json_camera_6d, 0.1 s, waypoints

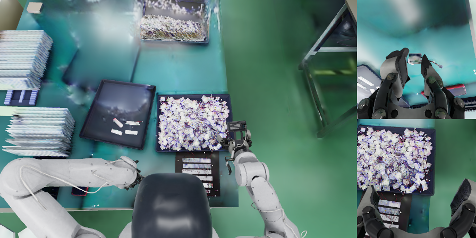R 227 64 1065, -11 -52 85, 99 -10 7, 121. L -198 284 1125, 3 37 93, -52 80 -30, 18. Camera 1220, 0 -41 -91
{"right": {"position": [0.227, 0.064, 1.065], "rotation": [-0.047, -0.850, -0.525, 0.993, -0.096, 0.066], "gripper": 0.121}, "left": {"position": [-0.198, 0.284, 1.125], "rotation": [0.855, 0.471, -0.217, -0.518, 0.800, -0.304], "gripper": 0.018}}

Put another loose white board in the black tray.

{"right": {"position": [0.227, 0.064, 1.065], "rotation": [-0.047, -0.850, -0.525, 0.993, -0.096, 0.066], "gripper": 0.121}, "left": {"position": [-0.172, 0.252, 1.132], "rotation": [0.882, 0.425, -0.202, -0.468, 0.842, -0.267], "gripper": 0.010}}
